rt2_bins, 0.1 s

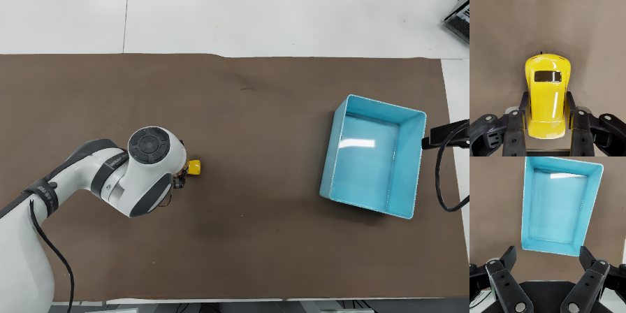R 556 -394 340, 0 3 -100, -10 -99 -3, 87. L 548 157 17, 0 3 -100, 100 5 0, 41. Camera 473 6 758, 15 -2 -99, 1 -100 2

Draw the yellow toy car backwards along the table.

0 128 128 128 128 128 128 0 128 136 128 129 129 127 253
